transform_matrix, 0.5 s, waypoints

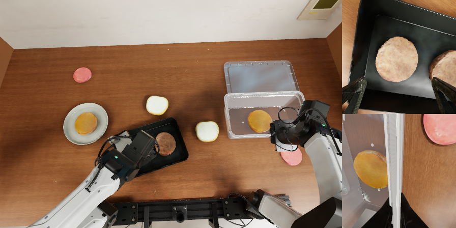R 241 -352 90, 28 -2 -96, -96 1 -28, 9. L 191 152 75, 31 6 -95, 49 -87 10, 93. Camera 67 26 789, 37 -1 -93, -5 -100 -1
right matrix: -0.014 -0.961 0.275 0.241 -1.000 0.010 -0.018 -0.352 0.015 -0.275 -0.961 0.090; gripper: 0.009
left matrix: 0.819 0.486 0.307 0.191 0.492 -0.868 0.061 0.152 0.296 0.101 -0.950 0.075; gripper: 0.093

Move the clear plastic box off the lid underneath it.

right matrix: -0.007 -0.956 0.295 0.242 -1.000 0.007 -0.002 -0.351 0.000 -0.295 -0.956 0.086; gripper: 0.000
left matrix: 0.815 0.494 0.302 0.190 0.499 -0.864 0.064 0.154 0.293 0.099 -0.951 0.073
